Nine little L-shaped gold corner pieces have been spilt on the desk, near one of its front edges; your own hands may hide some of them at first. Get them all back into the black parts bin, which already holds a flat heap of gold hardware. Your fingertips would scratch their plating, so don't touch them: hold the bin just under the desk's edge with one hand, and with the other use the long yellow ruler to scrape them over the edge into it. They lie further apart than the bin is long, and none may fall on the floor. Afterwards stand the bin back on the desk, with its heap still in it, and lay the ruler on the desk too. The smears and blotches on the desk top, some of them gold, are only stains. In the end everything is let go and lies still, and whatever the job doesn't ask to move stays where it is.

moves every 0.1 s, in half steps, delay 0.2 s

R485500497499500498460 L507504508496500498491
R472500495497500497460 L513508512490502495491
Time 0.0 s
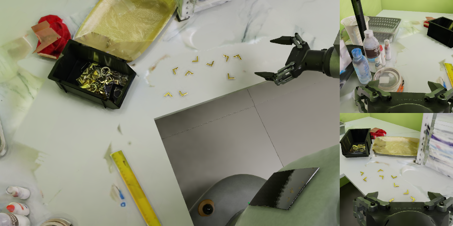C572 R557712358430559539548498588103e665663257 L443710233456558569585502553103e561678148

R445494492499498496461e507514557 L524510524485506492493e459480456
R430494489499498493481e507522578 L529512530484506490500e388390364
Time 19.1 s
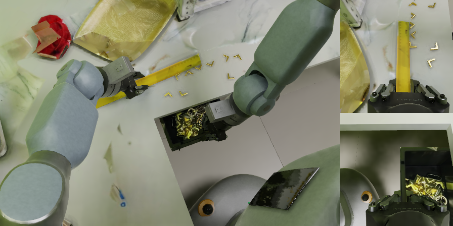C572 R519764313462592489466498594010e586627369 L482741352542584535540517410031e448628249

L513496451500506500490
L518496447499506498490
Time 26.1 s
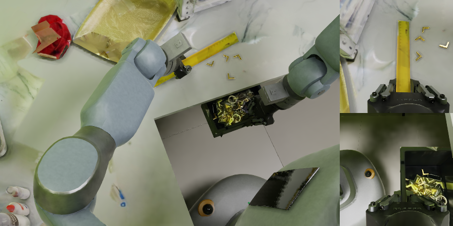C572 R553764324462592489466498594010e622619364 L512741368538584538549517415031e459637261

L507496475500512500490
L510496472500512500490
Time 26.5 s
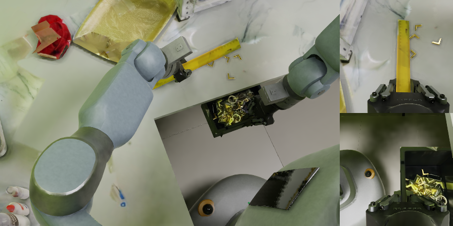C572 R553764324462592489466498594010e622619364 L513741364539585536543517412031e458635261

L511496464497512500490
L514496458498510501490
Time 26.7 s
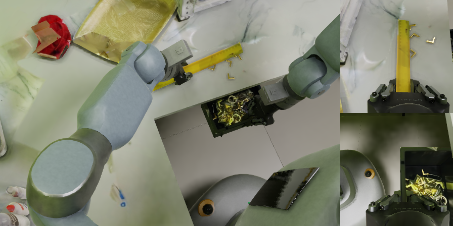C572 R553764324462592489466498594010e622619364 L514741361540585534540517410031e457634260

L518496453500508500490e479500473
L519496449e475502468
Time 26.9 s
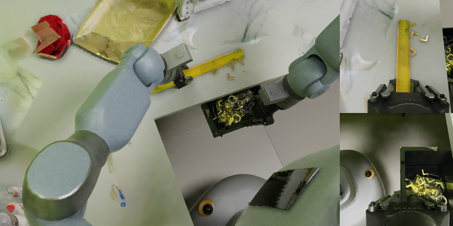C572 R553764324462592489466498594010e622619364 L514741358541585532537517408031e455633258

L525496449499506498490
L521496466499506498490
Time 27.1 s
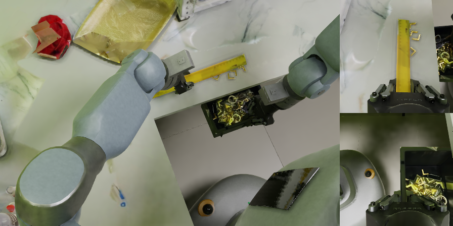C572 R553764324462592489466498594010e622619364 L515741353541586532535518408031e453633256

L516496470
L511496470500504500490
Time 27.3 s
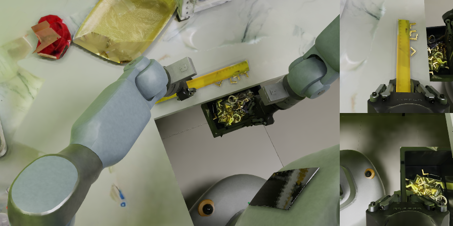C572 R553764324462592489466498594010e622619364 L517741349542586531533517407031e452633254

L512496468
L511496480
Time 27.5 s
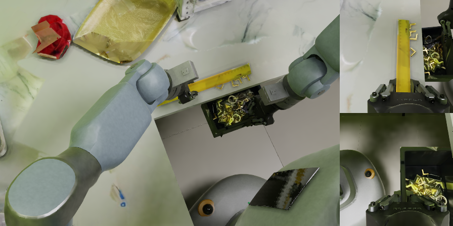C572 R553764324462592489466498594010e622619364 L518741347542586530533517407031e451632252

L508496482
L507496483
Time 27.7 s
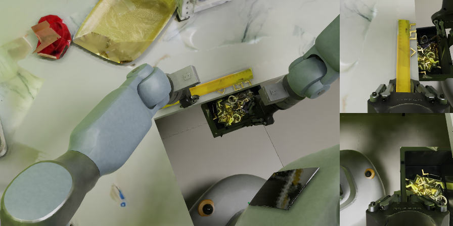C572 R553764324462592489466498594010e622619364 L519741344542586530531517407031e450632251

L507496483499502498490
L507496486
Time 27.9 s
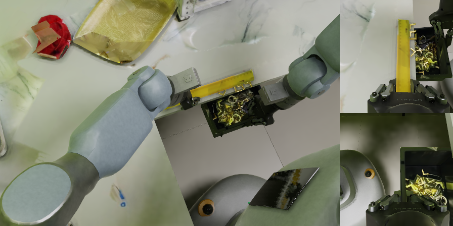C572 R553764324462592489466498594010e622619364 L519741343542586530531517407031e450632250

L507496486500504500490
L507496486
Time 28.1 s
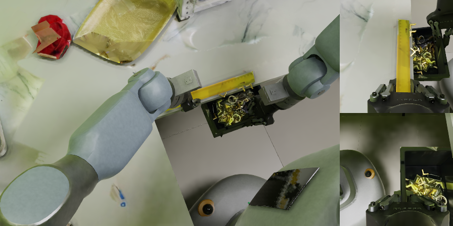C572 R553764324462592489466498594010e622619364 L519741341542586529531517406031e449632250

L507496486
L505496490
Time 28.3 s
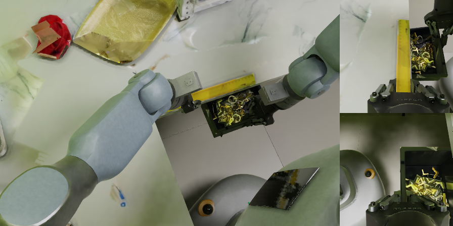C572 R553764324462592489466498594010e622619364 L520741340542586529530517406031e449632249

L502496496
L502494499
